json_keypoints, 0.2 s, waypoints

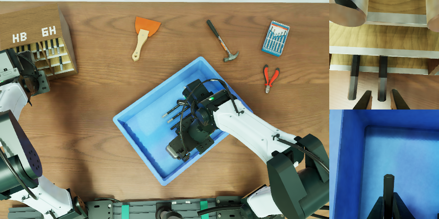R 179 -55 69, -29 35 -89, 78 63 -1, 7. L 407 398 58, 48 13 -87, 26 -97 0, 18. Camera 30 30 885, 32 -4 -95, -3 -100 3
{"right": {"points": [214.1, -97.2, 175.9, 168.6, -63.6, 69.2, 189.9, -46.4, 69.0]}, "left": {"points": [349.2, 382.4, 162.1, 411.8, 379.2, 58.0, 402.1, 415.9, 57.9]}}

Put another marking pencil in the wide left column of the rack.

{"right": {"points": [194.2, -66.1, 203.5, 158.6, -29.5, 94.4, 174.8, -17.8, 94.9]}, "left": {"points": [330.5, 376.6, 164.1, 392.1, 373.7, 59.5, 382.6, 409.3, 59.5]}}
